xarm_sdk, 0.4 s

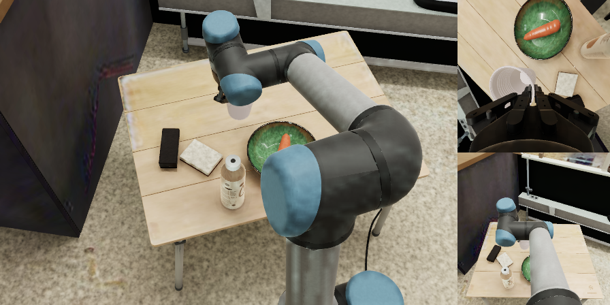R 599 84 203, 13 -14 -98, -66 72 -19, 6. Camera -150 356 1171, 51 -18 -84, -33 -94 0
arm.set_servo_cartesian([598.7, 83.9, 202.9, -168.9, 0.0, -137.6])
arm.set_gripper_position(56)

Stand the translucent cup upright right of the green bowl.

arm.set_servo_cartesian([593.8, -125.1, 151.9, -168.8, 0.0, -163.8])
arm.set_gripper_position(0)
